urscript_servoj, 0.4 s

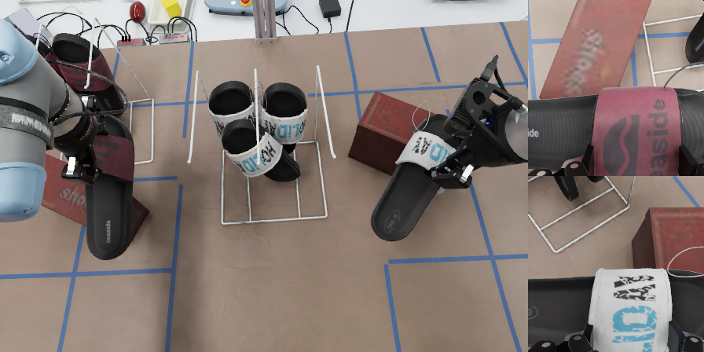R joints 70 -107 125 -120 -72 -74, 450 -308 236, 28 23 -93, 80 -59 10, 64. L joints -87 -83 -111 -65 98 -82, 480 304 269, 17 15 -97, 98 -8 16, 69. Camera 175 -19 797, 42 4 -91, -3 -100 -6
servoj([1.2216, -1.8694, 2.1865, -2.1016, -1.2500, -1.2938]) # right
rq_move(72) # right
servoj([-1.5132, -1.4477, -1.9376, -1.1417, 1.7109, -1.4364]) # left
rq_move(58) # left

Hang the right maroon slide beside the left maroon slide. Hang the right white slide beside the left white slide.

servoj([1.2500, -1.9898, 2.2998, -2.2011, -1.2342, -1.2734]) # right
rq_move(141) # right
servoj([-1.5041, -1.4043, -1.9905, -1.0376, 1.6700, -1.5314]) # left
rq_move(142) # left
